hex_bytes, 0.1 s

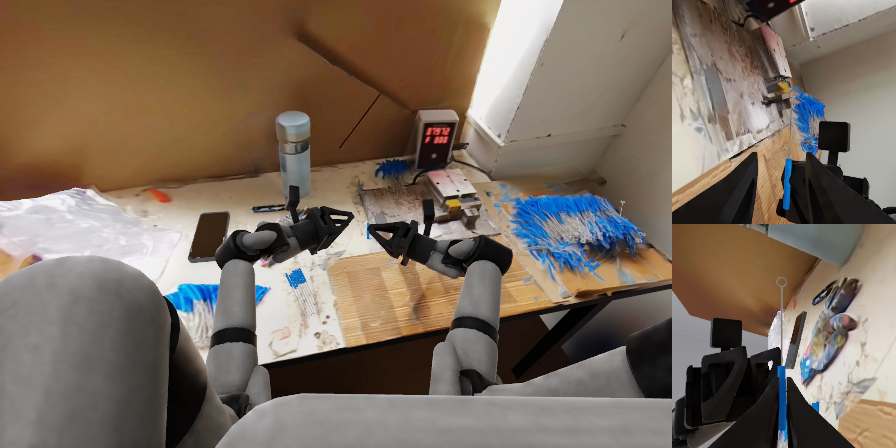R 80 527 497, -85 3 52, 19 95 26, 4. L 21 512 512, 80 17 57, 34 -91 -21, 29. Base. Camera 629, 0 72 70, 100 0 0

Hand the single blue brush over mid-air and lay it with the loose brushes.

80080080080B7FF7FCFF4800800800800800800AE5800800800
